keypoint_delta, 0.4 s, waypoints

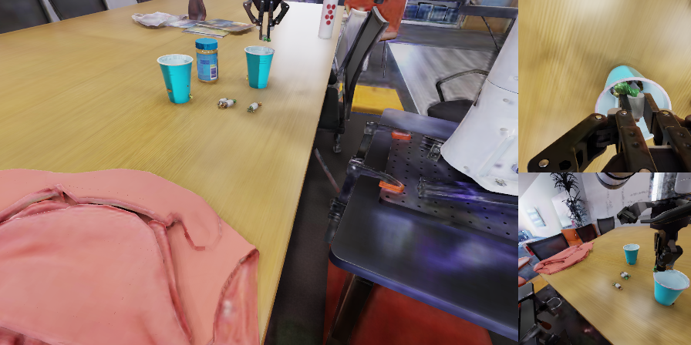R 27 207 960, 0 100 2, -100 0 -7, 18. Camera 378, 3 60 80, 100 -5 0

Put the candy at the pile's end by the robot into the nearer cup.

R492514528481500493518499498
